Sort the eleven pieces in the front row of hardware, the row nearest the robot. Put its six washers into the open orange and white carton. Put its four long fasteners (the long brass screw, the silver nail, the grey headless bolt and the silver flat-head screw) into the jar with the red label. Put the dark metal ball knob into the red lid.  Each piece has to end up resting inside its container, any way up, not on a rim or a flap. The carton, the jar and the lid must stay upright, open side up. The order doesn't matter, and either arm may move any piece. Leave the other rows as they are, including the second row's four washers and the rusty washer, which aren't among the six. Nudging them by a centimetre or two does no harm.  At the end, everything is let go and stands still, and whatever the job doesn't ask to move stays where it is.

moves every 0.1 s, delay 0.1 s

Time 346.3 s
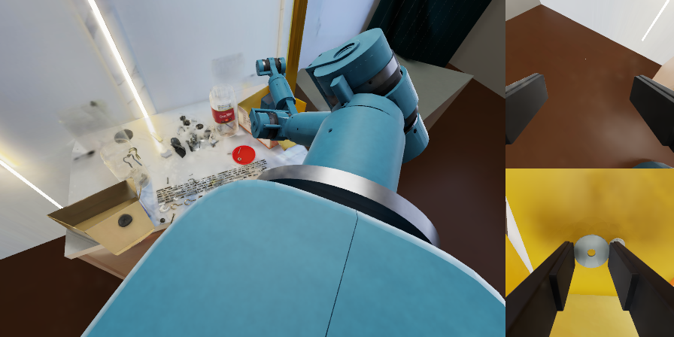C554 R521703465494599514430506429029e528631380 L333701194432567531544502590072e450654132 E437554

R500502500
hold
hold
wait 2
R500499500500500500514
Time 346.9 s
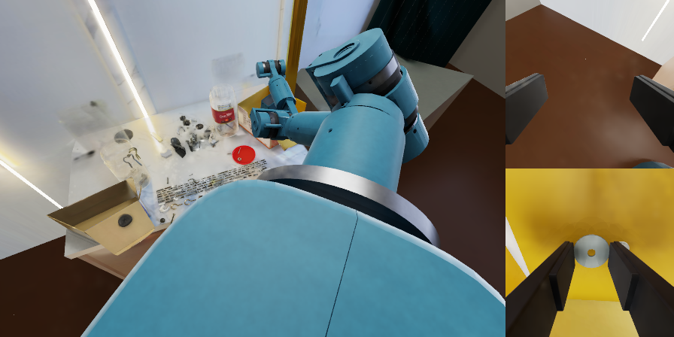C554 R522704466494599514430506429029e529631380 L333701194432567531544502590072e450654132 E437554

R500498500500500500507
R500488499
R501478497
R500458491500501500500
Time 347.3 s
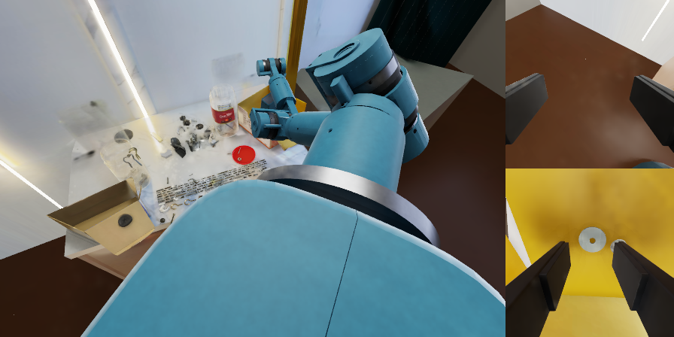C554 R522701465494599514430506429036e528631380 L333701194432567531544502590072e450654132 E437554

R499442486500502500500
R490443473499507501500
R482449460499512501500
R473465449498515502500
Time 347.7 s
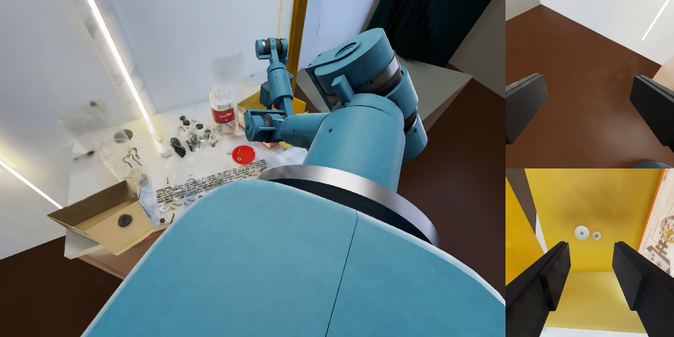C554 R520679455495599513424504435036e522632376 L333701194432567531544502590072e450654132 E437554

R468478443498518502500
R466487439497519502500
R464492438497519502500
R464498438497519502500
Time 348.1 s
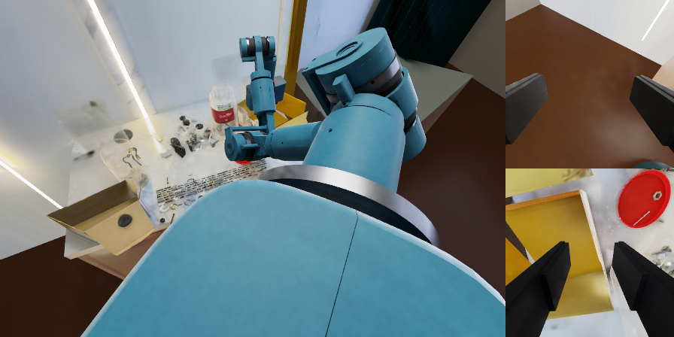C554 R508670431496599510409501459036e507636362 L333701194432567531544502590072e450654132 E437554

R464502437497520502500
R465507437497520501500
R465511437497519501500e468499436
R465517438497518501500e474498432
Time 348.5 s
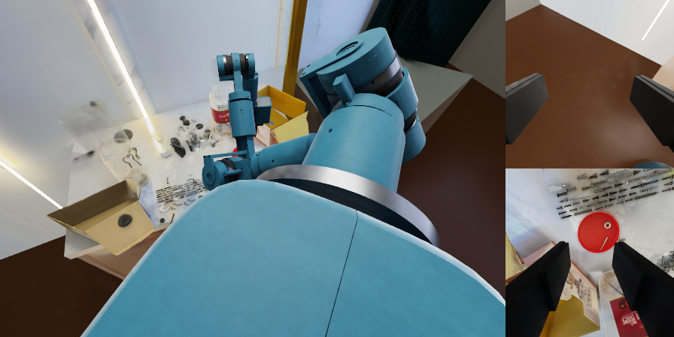C554 R494671405498600507401498490036e493638339 L333701194432567531544502590072e450654132 E437554

R466521438497518501500
R468524438497519500500
R467526438496518500500
R469530440496517500500e555528464
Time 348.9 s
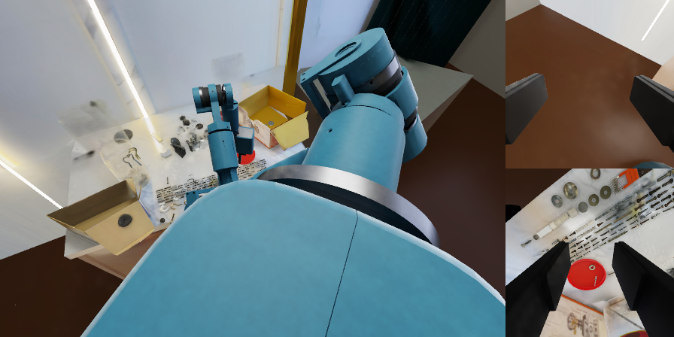C554 R480680380498600504402497520036e488637311 L333701193432567531544502590072e450654132 E437554

R476534444498516498500e562529475
R486537460499510498500
R491538474499505499500
R496530487499503499500e523508498
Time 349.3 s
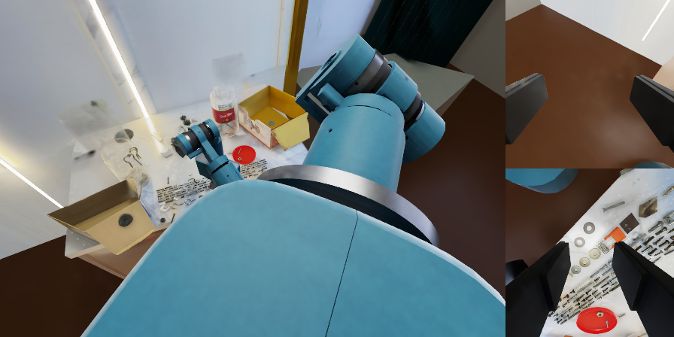C554 R471694360499600501409499541036e507646300 L333701194432567531544502590072e450654132 E437554

R501521496e520508506
R502510501
R501502500
R501500500
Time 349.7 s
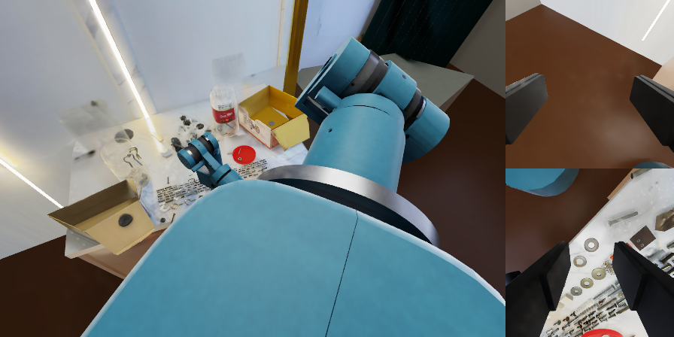C554 R471702358501600501409500542036e513648300 L333701194432567531544502590072e450654132 E437554

hold
R500508500500500500493
R499517500500500500493
R500518499e517506509
R501516499e520507512
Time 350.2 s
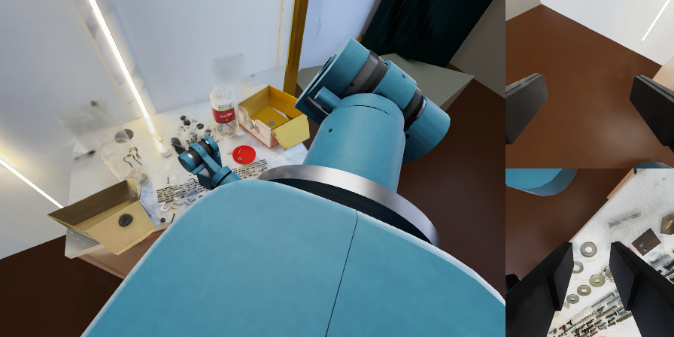C554 R470706357500600501409500542031e515649300 L333701194432567531544502590072e450654132 E437554

R503512502
R502508500
R501503500e509503508
Re508502508
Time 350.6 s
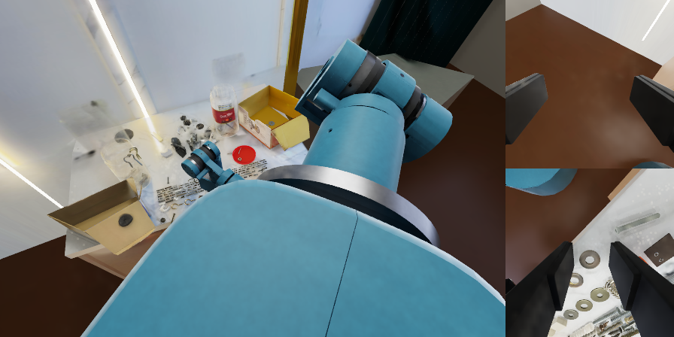C554 R470710358500600501409500542030e519651303 L333701194432567531544502590072e450654132 E437554

hold
hold
hold
R500500500500500500482
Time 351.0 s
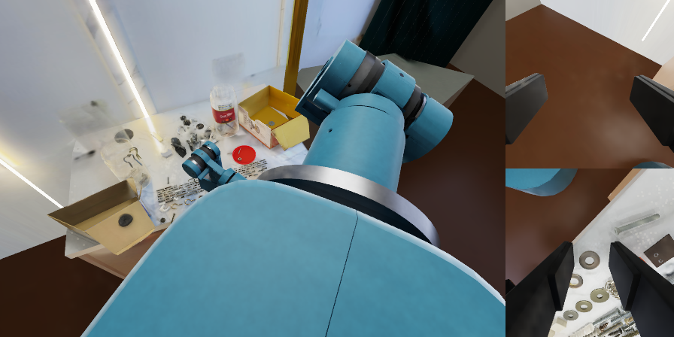C554 R470710357500600501409500542030e521651305 L333701194432567531544502590072e450654132 E437554

R500500500500500500482
R500499499500500500491
R502501500500500500495
R501499500500500500495
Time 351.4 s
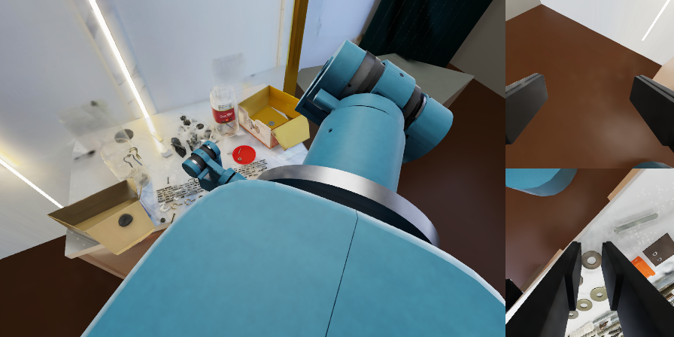C554 R470710358500600501409500542017e521651306 L333701194432567531544502590072e450654132 E437554

R500499500500500500495
R499499500500500500505
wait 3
R501489501
R501477502
R508467519500502501500e501502525
R517461535501503501500e503503539
R525463550503504501500
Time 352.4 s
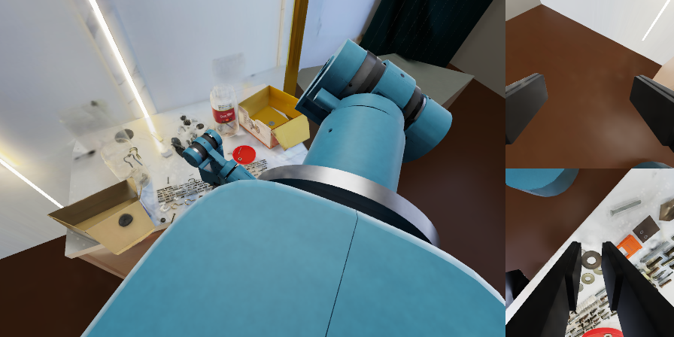C554 R474700362500600500410500544017e520651312 L333701194432567531544502590072e450654132 E437554

R526468555503505501500
R529472558503505501500
R529474558503505501500
R530474558502506501500
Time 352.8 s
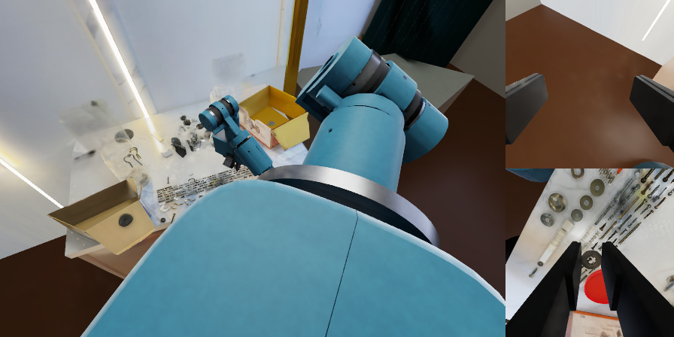C554 R485687385499600504413497549017e521651330 L333701194432567531544502590072e450654132 E437554

R530474558502506501500
R530474558503505501500
R530474558503505501500e499484544
R532479560502506501500e499482543
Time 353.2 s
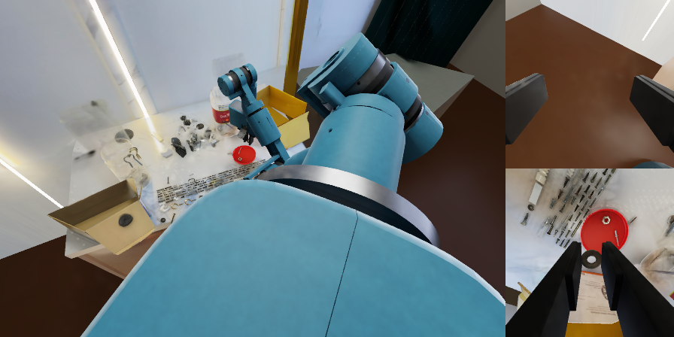C554 R497676409498600507417494555017e523646350 L333701194432567531544502590072e450654132 E437554

R531483560502506502500
R532489560502506502500
R533494561502506501500
R533502560502506501500
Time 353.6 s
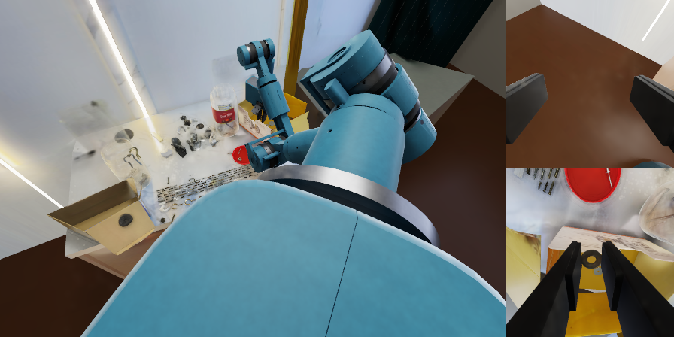C554 R510671434497599509422491562017e526639368 L333701194432567531544502590072e450654132 E437554

R533508560502506501500e512480531
R531520556502505501500e511481526
R527529553502505502500
R520542540501504501500
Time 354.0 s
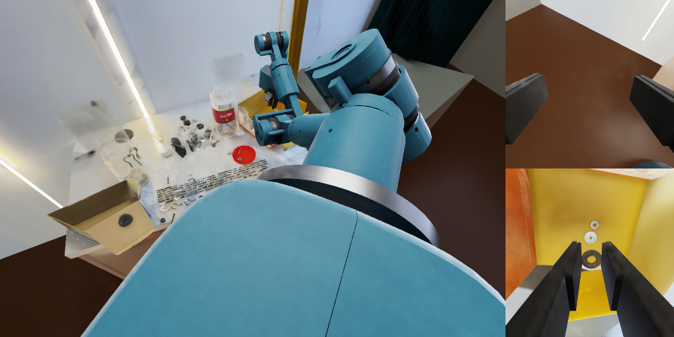C554 R522678459495599513427488567017e532631380 L333701194432567531544502590072e450654132 E437554

R513552530
R505550517
R501542508
R498530503
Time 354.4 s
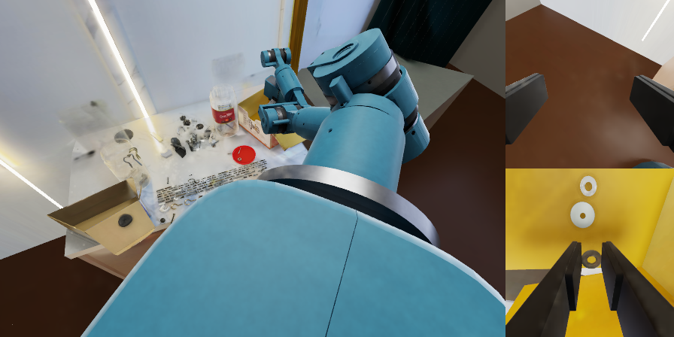C554 R526698471495599514429487569017e536627385 L333701194432567531544502590072e450654132 E437554

R499520501
R500509501
hold
hold
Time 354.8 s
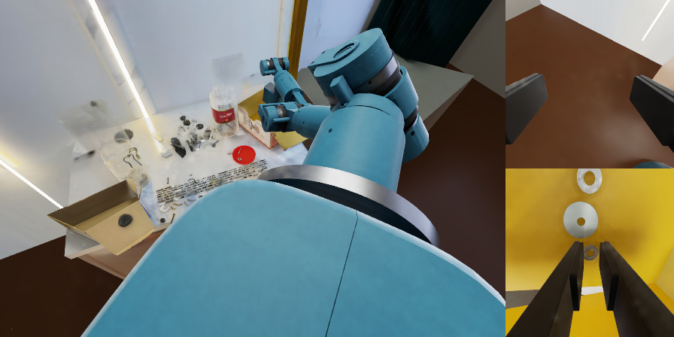C554 R525705471495599514429487569013e536626386 L333701194432567531544502590072e450654132 E437554

hold
hold
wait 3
R501488498500500500517
R501477497500500500517
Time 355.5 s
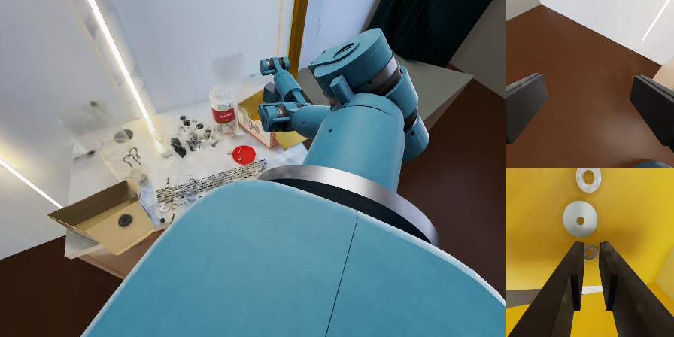C554 R525704471495599514429487569017e536627386 L333701194432567531544502590072e450654132 E437554

R500458492500499500508
R499443486500498500500
R491446472500493499500
R484452459500489498500
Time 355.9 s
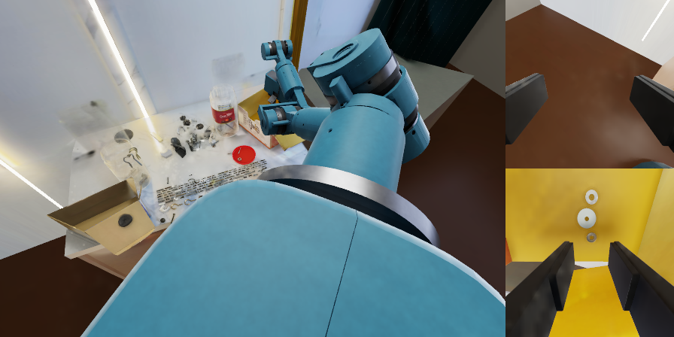C554 R526685466495599513427488567029e535629383 L333701194432567531544502590072e450654132 E437554

R475469448500485498500
R471483442499483497500
R469494438498482497500e480522464
R468499438498481498500e478521462
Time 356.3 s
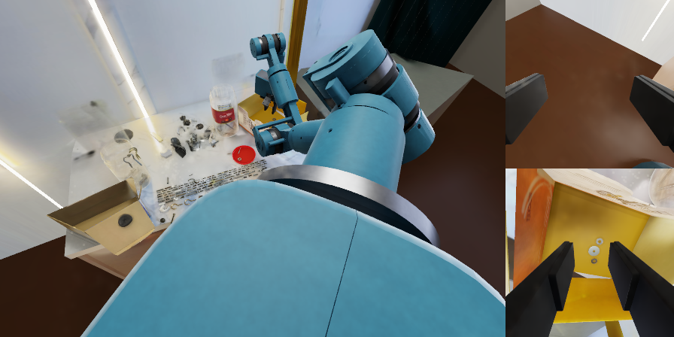C554 R516673443496599511413491549029e530636373 L333701194432567531544502590072e450654132 E437554

R466503437498481498500
R467505437498481498500
R468508437498481498500
R468511437498481498500
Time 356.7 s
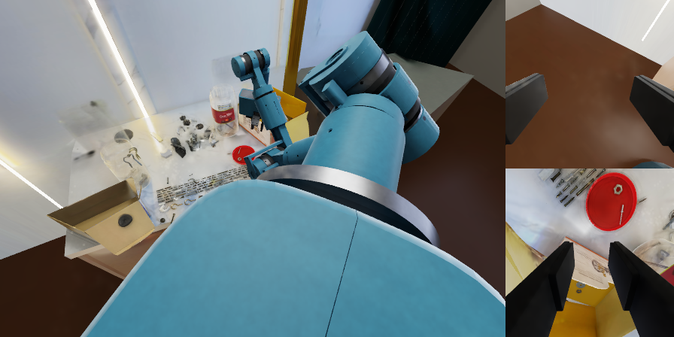C554 R503674417497600507403495523029e524644356 L333701194432567531544502590072e450654132 E437554

R469514437498481498500e487513451
R469517437498481498500e487511449
R468519437497481499500
R470521438497481499500
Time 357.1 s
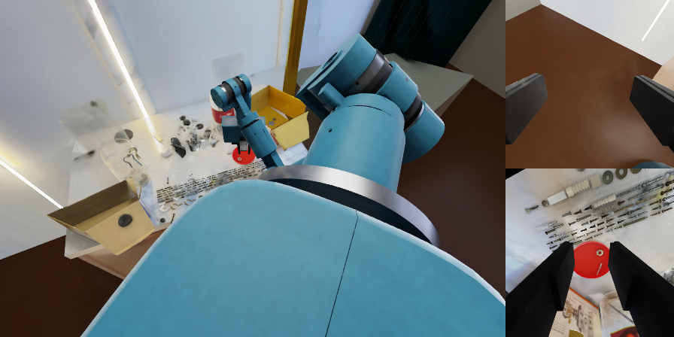C554 R490680390498600504400498495029e520650337 L333701194432567531544502590072e450654132 E437554

R472524441498482499500
R473528442498483498500
R481533457498488499500
R488535472498492499500
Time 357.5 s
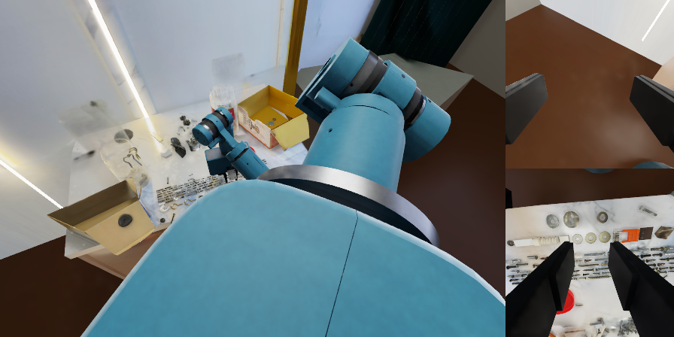C554 R478691367499600501405499470029e522652319 L333701193432567531544502590072e450654132 E437554

R496528487499496499500
R499520496
R501510499e511502505
R501503499e508501506
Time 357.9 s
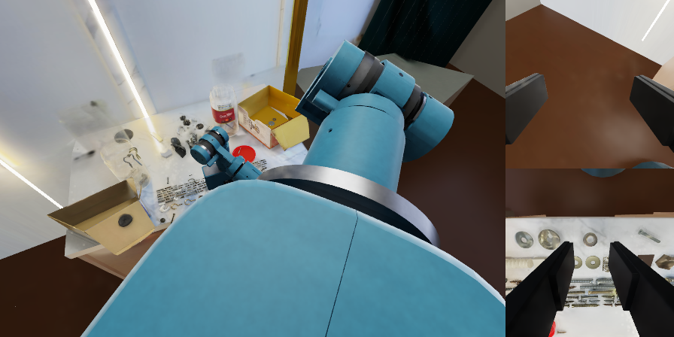C554 R476701362500600500406500465029e526653314 L333701194432567531544502590072e450654132 E437554

hold
hold
hold
R500508500
R500517500
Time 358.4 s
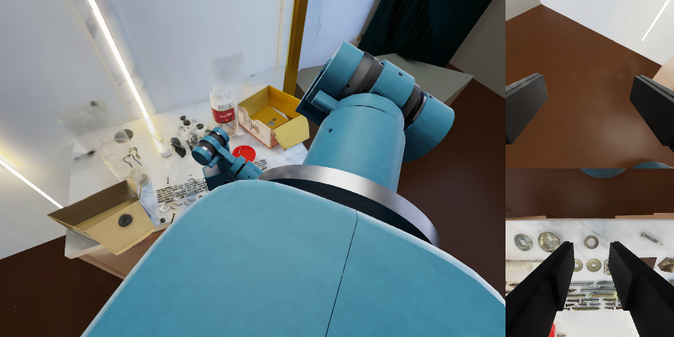C554 R476702362500600500406500465029e528653315 L333701194432567531544502590072e450654132 E437554

R501518500
R501516500e511501506
R501511500e511501509
R502508501
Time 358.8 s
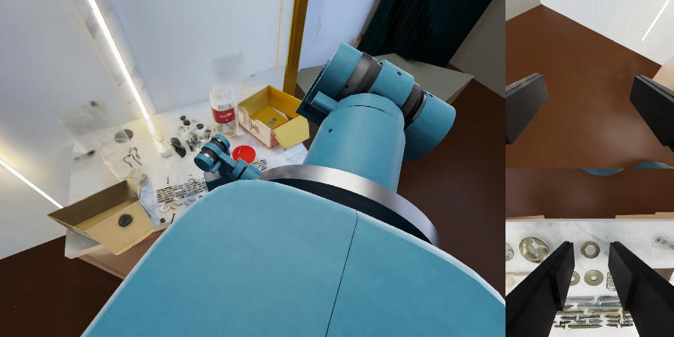C554 R476709362500600500406500465029e531654316 L333701194432567531544502590072e450654132 E437554

R500504500
hold
hold
hold
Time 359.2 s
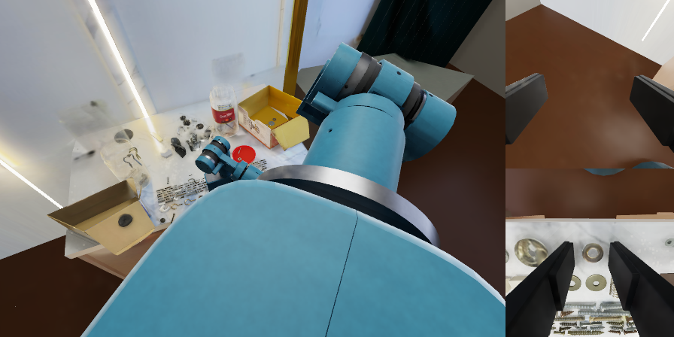C554 R477710363500600500406500465029e533654317 L333701194432567531544502590072e450654132 E437554

R500500500500501500482
R500500500500501500482
R500500500500500500491
R500499500500500500495
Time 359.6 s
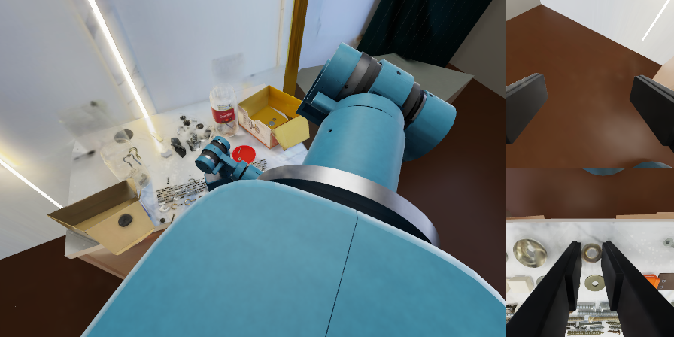C554 R476710362500600500406500466017e533654317 L333701194432567531544502590072e450654132 E437554

R500499500500500500495
R500500500500500500495
R500500500500500500505
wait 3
R500488501
R501477502
R507466519501498501500
R514459535501495501500
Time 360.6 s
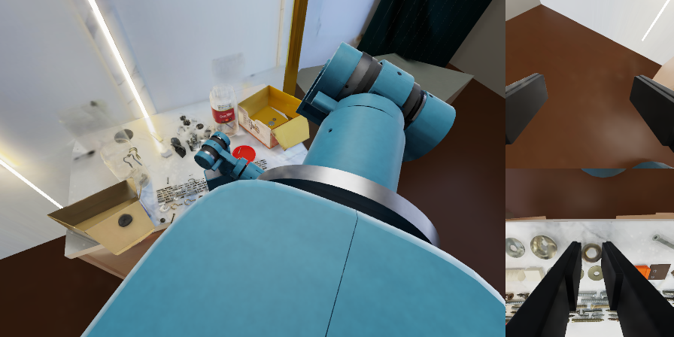C554 R478704364500600500406500465017e532653319 L333701194432567531544502590072e450654132 E437554

R520461549503494501500
R522466556503494501500
R525469558503494501500
R525469559503494501500
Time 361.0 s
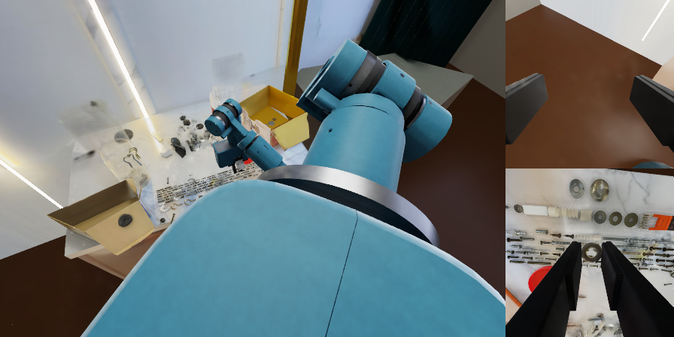C554 R486689384499600503410500456017e532651337 L333701193432567531544502590072e450654132 E437554

R526470559503494500500
R526470560503494500500
R527473561503493500500e507482543
R527475561503493501500e507481540
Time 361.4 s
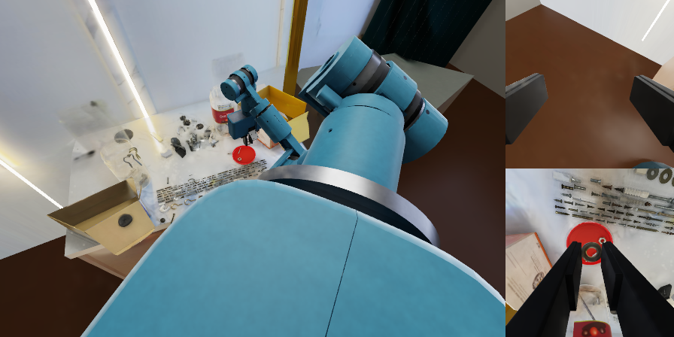C554 R496677408497600506416501446016e536645357 L333701194432567531544502590072e450654132 E437554

R526482561503494501500
R528488563504494500500
R530498563503493500500
R530506562503493500500
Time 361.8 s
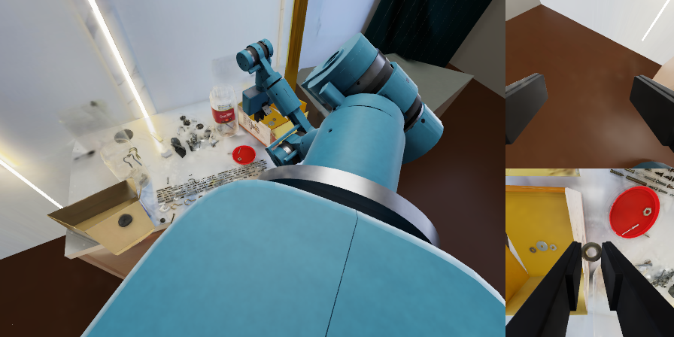C554 R507671434496599510422503437016e542637373 L333701194432567531544502590072e450654132 E437554

R528519559503494499500
R525529555502495499500e507484518
R517543541501497500500e499491510
R509553530501498500500
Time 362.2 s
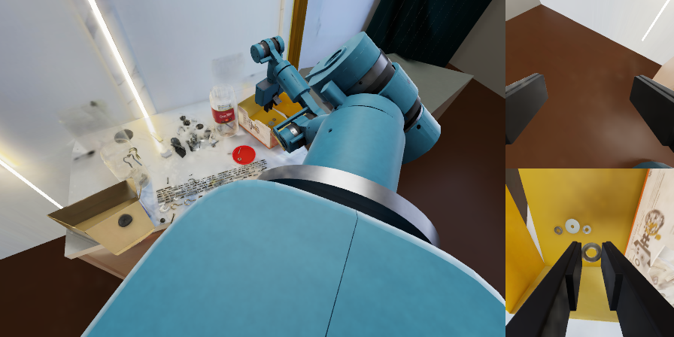C554 R517682458495599513429505430016e547630382 L333701194432567531544502590072e450654132 E437554

R504551516
R500544507
R498531503
R499519501
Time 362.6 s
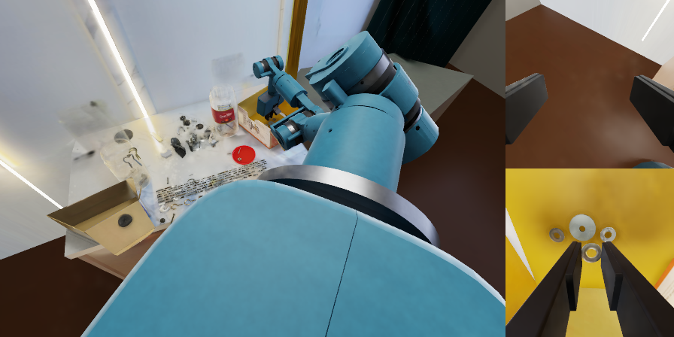C554 R518702465494599514429506429016e545629383 L333701193432567531544502590072e450654132 E437554

R499509501
R500502500
hold
hold
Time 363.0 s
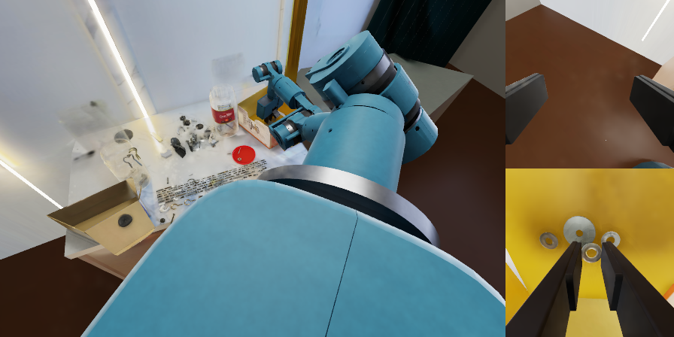C554 R518705465494599514429506429016e544629383 L333701193432567531544502590072e450654132 E437554

R500499500500500500519
R500498500500500500519
R500487498500500500510
R501477496
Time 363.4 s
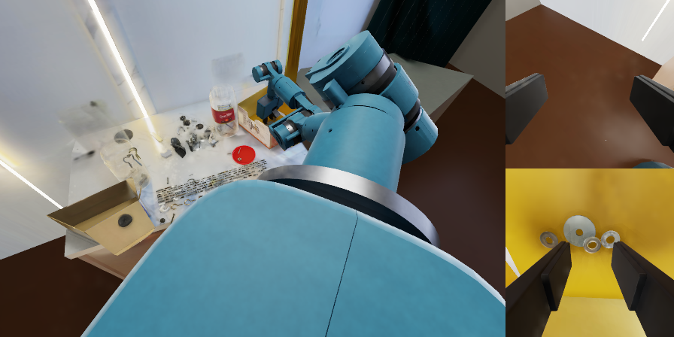C554 R517704465494599514430506429035e545629383 L333701193432567531544502590072e450654132 E437554

R501458491500501501500
R501443486500502501500
R495443472499507501500
R490448459498512501500
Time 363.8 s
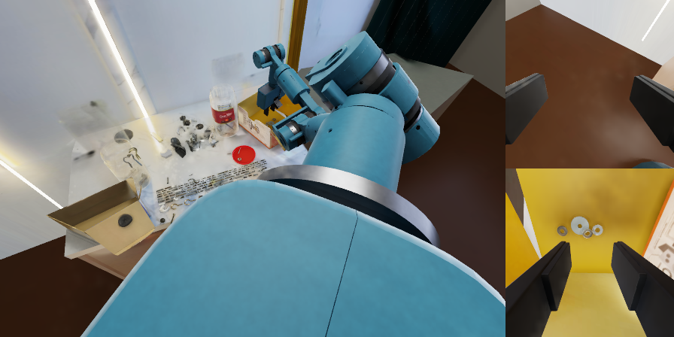C554 R518685460495599513427505432035e546630382 L333701194432567531544502590072e450654132 E437554

R483464447498516501500
R478476440498520502500
R475488434497521502500e463525463
R475495433496521502500e458523458
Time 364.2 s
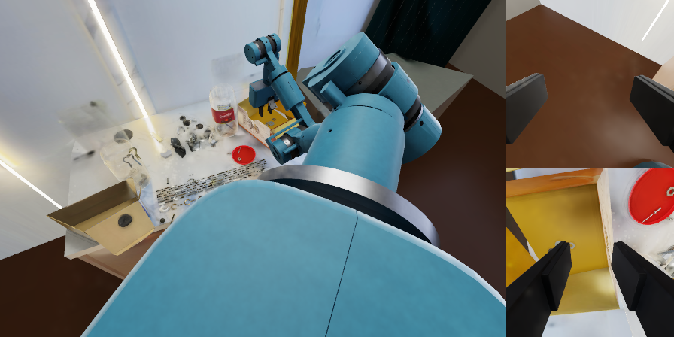C554 R511671436496599510411502454035e539637372 L333701194432567531544502590072e450654132 E437554

R473502432496521502500
R474507433497521502500
R475514433497520501500
R476519433496520501500
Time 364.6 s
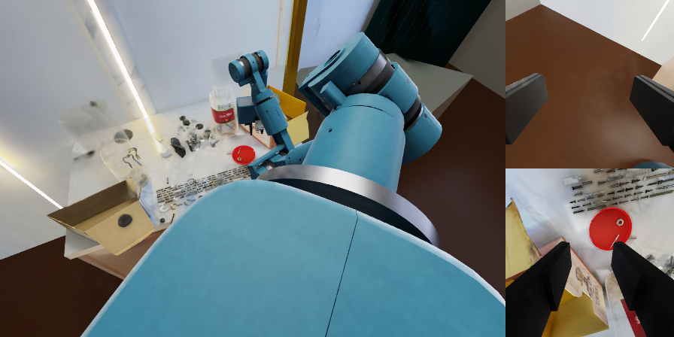C554 R502672408497600507401498486035e525646352 L333701193432567531544502590072e450654132 E437554

R476524434496520500500e472511431
R477528436496520500500e476507427
R477532438496519500500
R480535440497518500500
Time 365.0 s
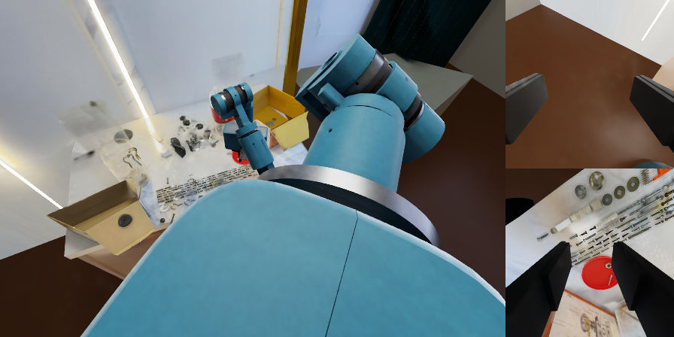C554 R492682382499600503402498517035e516650325 L333701193432567531544502590072e450654132 E437554

R486538455498512500500
R491539470498507500500
R497530486498504499500e521504488
R500521494e524506503
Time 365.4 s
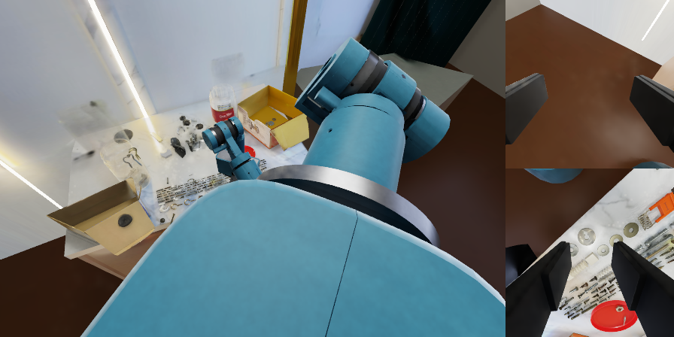C554 R487697366499600500406499534035e517650305 L333701193432567531544502590072e450654132 E437554

R503510501
R502502500
hold
hold
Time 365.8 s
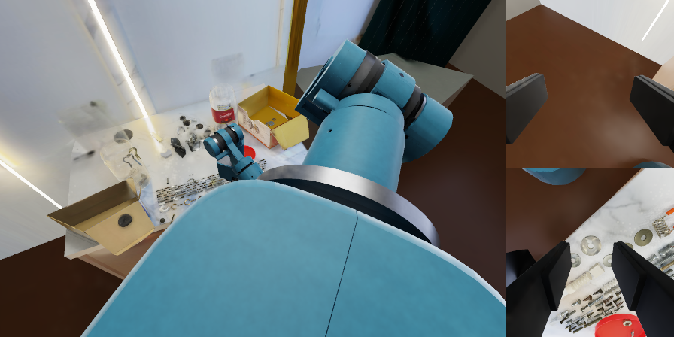C554 R488701365500600500406500534035e523652305 L333701193432567531544502590072e450654132 E437554

R500509500
R500518500
R501518499e518503503
R501516499e521504506
R503511501
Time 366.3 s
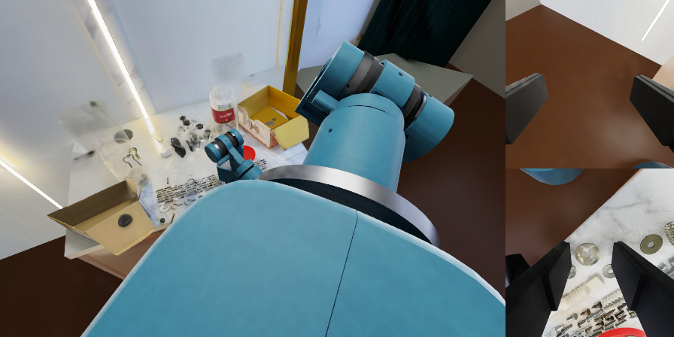C554 R487707365500600500406500535035e526653306 L333701193432567531544502590072e450654132 E437554

R501507500
R500503500
Re508501504
Re508501504
